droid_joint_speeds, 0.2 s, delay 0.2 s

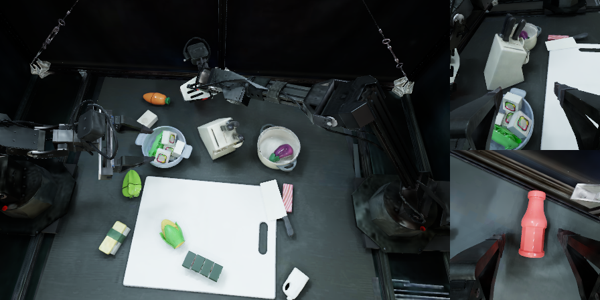R joints -29 46 -25 -28 43 51, 361 55 21, 50 25 -83, 45 -89 0, 60. L joints 16 -32 69 8 -19 -1, 87 148 175, 20 -92 -33, -98 -19 -8, 60. Camera -218 -26 787, 44 0 -90, 4 -100 2

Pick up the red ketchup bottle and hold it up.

[0.00, 0.00, 0.00, 0.00, 0.00, 0.00, 0.94, 0.00, 0.00, 0.00, 0.00, 0.00, 0.00, 0.23]
